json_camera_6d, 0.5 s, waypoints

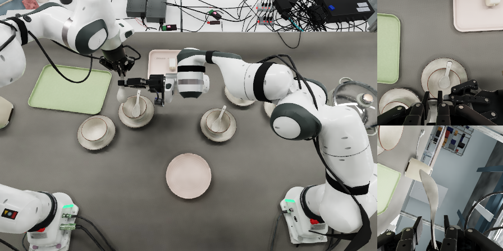R -273 -173 922, -100 0 -6, 6 4 -100, 36. L -271 -215 918, -3 40 92, 100 2 3, 16. Camera 1039, 3 -39 -92
{"right": {"position": [-0.273, -0.173, 0.922], "rotation": [0.003, 0.999, 0.036, 0.056, 0.035, -0.998], "gripper": 0.036}, "left": {"position": [-0.271, -0.215, 0.918], "rotation": [0.009, -0.917, 0.400, 0.999, 0.022, 0.027], "gripper": 0.016}}

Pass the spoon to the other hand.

{"right": {"position": [-0.273, -0.176, 0.920], "rotation": [0.002, 0.999, 0.043, 0.056, 0.043, -0.998], "gripper": 0.000}, "left": {"position": [-0.272, -0.215, 0.918], "rotation": [0.010, -0.917, 0.399, 0.999, 0.023, 0.028], "gripper": 0.000}}
